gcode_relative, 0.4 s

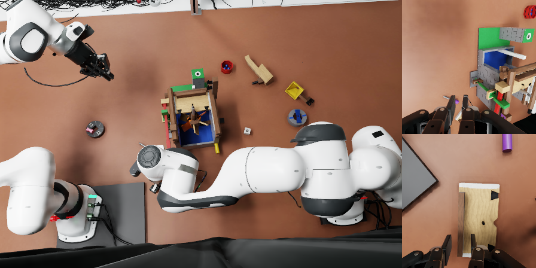R 53 167 82, -1 0 -100, 80 -59 -1, 31. L 428 351 272, -20 -50 -84, 6 -86 50, 15. Camera -165 28 1171, 35 -1 -94, -6 -100 -1

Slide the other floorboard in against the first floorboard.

T1 G91 G1 X0.2 Y0.4 Z-4.4 A0.0 B-0.4 C-1.4 S30.2
T2 G91 G1 X0.0 Y0.0 Z0.0 A0.0 B0.0 C0.0 S15.2
